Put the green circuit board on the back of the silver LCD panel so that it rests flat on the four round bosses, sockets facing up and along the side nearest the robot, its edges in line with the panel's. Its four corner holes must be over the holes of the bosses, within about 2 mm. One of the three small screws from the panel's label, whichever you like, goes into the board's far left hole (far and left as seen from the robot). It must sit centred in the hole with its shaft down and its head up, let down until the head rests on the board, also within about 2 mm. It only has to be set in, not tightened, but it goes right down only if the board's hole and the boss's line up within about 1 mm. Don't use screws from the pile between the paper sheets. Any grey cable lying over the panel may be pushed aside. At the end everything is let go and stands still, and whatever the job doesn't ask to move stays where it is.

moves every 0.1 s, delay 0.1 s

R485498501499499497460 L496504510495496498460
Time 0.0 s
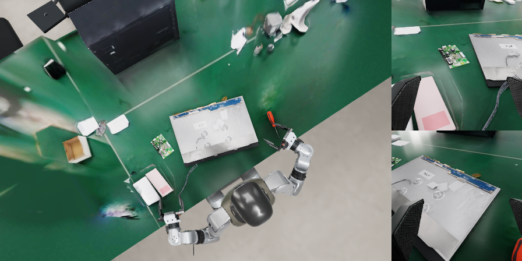C585 R587790276419526552555505583083e615795212 L472793202481528594598495521082e521800156

R470496501498498495460 L492509520490492496460
R469496500497497494460 L493509521490492496460
R466498499496496493470 L494510520489491495471
R464499500495496492482 L493510520488489495483e477496504
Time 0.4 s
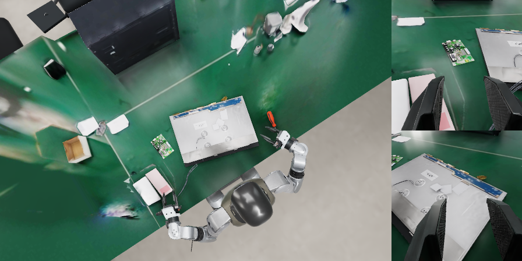C585 R579789276419531550554504584032e615795215 L470795207476537590596493528031e517800157

R468500499496496493494 L494508517489491496495e478495503
R468504498495497492500 L496511516489491494500
R465506499494497491500e499493543 L495512518488490493500
R468505498495496491500 L496510515489491495500
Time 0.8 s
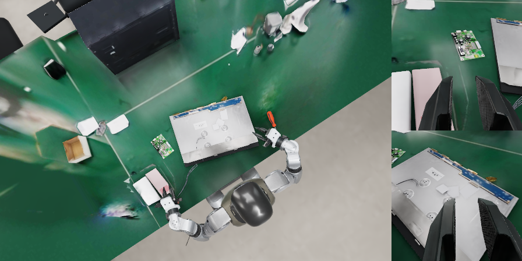C585 R567788277421539546551501586020e616794227 L467798214468550581591494540020e510798158

R468511496493495490500 L497513514488490494500
R466513498493496490500 L497513518487490493500
R470512496493495491500 L501506518491493492500
R469516494492494491500 L502508522490492491500
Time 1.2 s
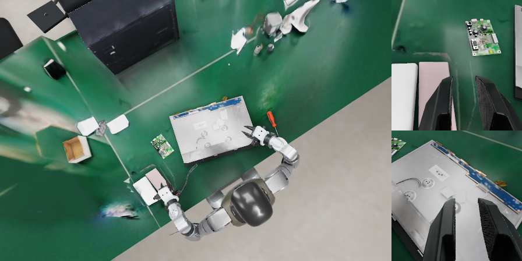C585 R555790278424550541547499588020e613791242 L464802218460562568586498552020e500793160

R467517498493495490500e497477528 L500512523489490491500e472469504
R470514499494495492500e500475524 L498512520491491492500e477471501
R473517500494498493500 L495516524495493494500
R472517501494498494500 L492519530498495496500
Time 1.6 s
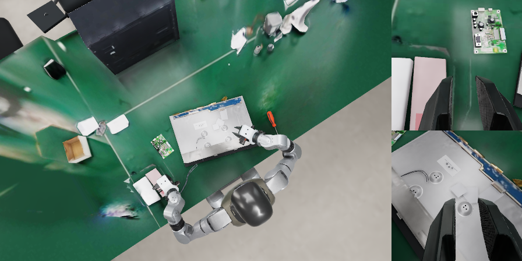C585 R545795277428561533542499591020e611784252 L463806225460574555581500559020e490785163

R472517502495497493500 L489520531498496498500
R476522502496498493500e482493517 L488525528498497500500
R478524502496498493500e482496513 L488527527
R480522505498499494500 L487525527
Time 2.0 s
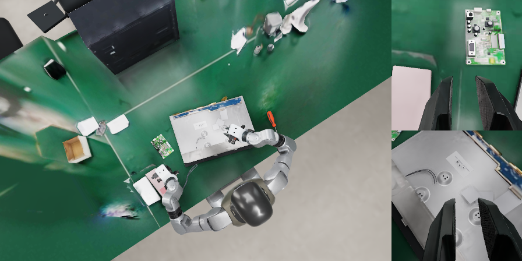C585 R536802277432568527538502593020e605782258 L462814236462576552579498561020e488787172

R484514504499499496500 L488515519
R488512504 L490512516
R490509505 L493510515
R489508505 L493509516
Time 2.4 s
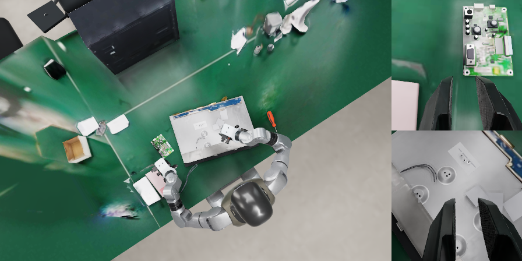C585 R531809277436573524537502593020e600783260 L460823242461577550579499562020e489790178

R491505506e496499502 L493506514
R492503505e496498503 L494503512
R493501505501500501500 L495501511
R492498505 L495499510
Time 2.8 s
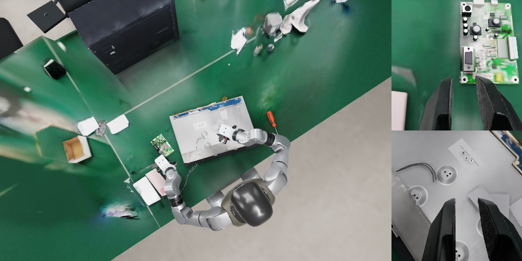C585 R530813277437574523537502593020e599784260 L459828245461577550578500562020e489791180

R493497505 L495497510
R493497505 L495496509
R493497505503501502500 L495496510
R493497505 L495496510
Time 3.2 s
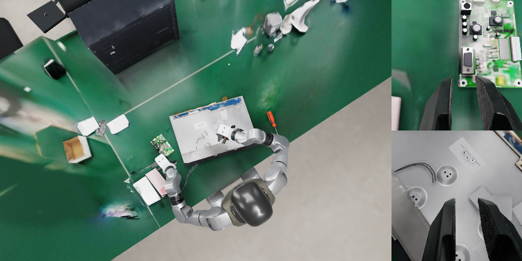C585 R529815277437574523536503593020e598784260 L458830246461577550578500562020e489791182

R494496505 L496495510
R495495505 L496493508
R496494504 L496491507503500501500
R496493504 L496491507503500501500
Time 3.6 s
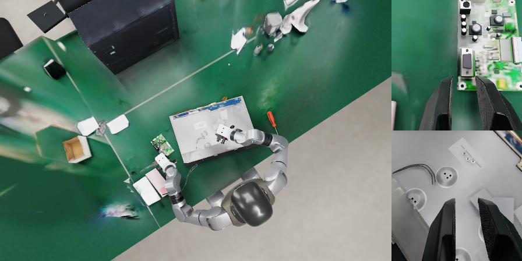C585 R528815277437574524537502593020e597785259 L458831247461578549578500562020e490792182

R496493505 L496490507503500502500
R496493504 L496490506503500502500
R497494504 L497492504
R498495503 L497494503
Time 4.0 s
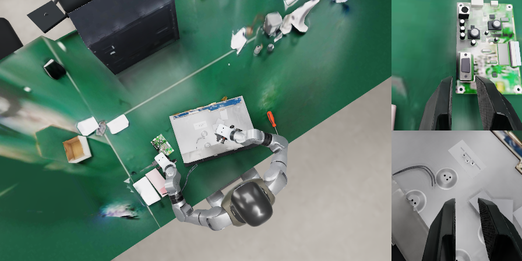C585 R527815278436573524537501593020e597785260 L458830248461577551578499562020e489792183

R499497502 L498496502
R499498501 L499498501
hold
hold
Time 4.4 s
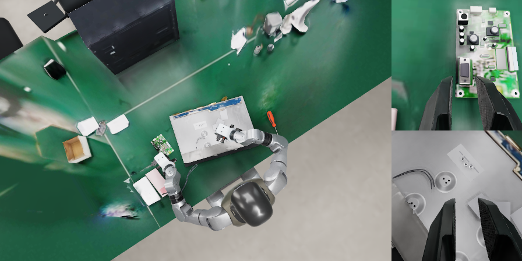C585 R527814278436572525537501593020e597785260 L457829248460576552578499562020e489791183

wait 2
L499502501
L498503502
L498506502
L499508502499500501500
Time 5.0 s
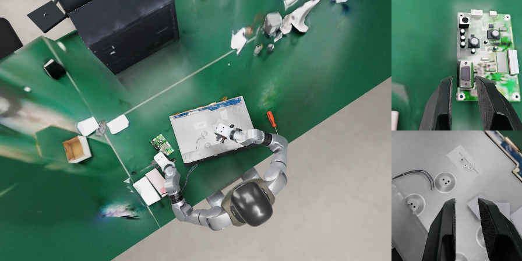C585 R527814278436572525537501593020e597785260 L457829249459575552578499562020e489791183

L500508502
L500507503
L500507503
L500508503500500500500
